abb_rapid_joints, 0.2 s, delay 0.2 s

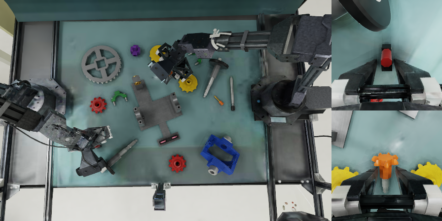R joints -21 21 15 14 42 -74, 127 -38 30, -8 25 -97, 73 68 12, 35. L joints -34 1 48 3 39 35, -141 246 14, 0 -2 -100, -33 94 -2, 32. Camera -161 -10 797, 16 -2 -99, -2 -100 2
T_ROB_R: MoveAbsJ [-20.9,21.1,15.0,14.2,42.3,-73.8], vmax, fine, tool0;
T_ROB_R: g_MoveTo 34.8;
T_ROB_L: MoveAbsJ [-33.5,1.4,48.3,2.8,39.2,34.9], vmax, fine, tool0;
T_ROB_L: g_MoveTo 32.0;

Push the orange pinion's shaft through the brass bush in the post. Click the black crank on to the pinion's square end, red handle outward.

T_ROB_R: MoveAbsJ [-20.5,21.8,15.3,14.1,42.4,-73.8], vmax, fine, tool0;
T_ROB_R: g_MoveTo 33.7;
T_ROB_L: MoveAbsJ [-33.7,1.9,48.9,3.0,39.2,34.1], vmax, fine, tool0;
T_ROB_L: g_MoveTo 31.7;
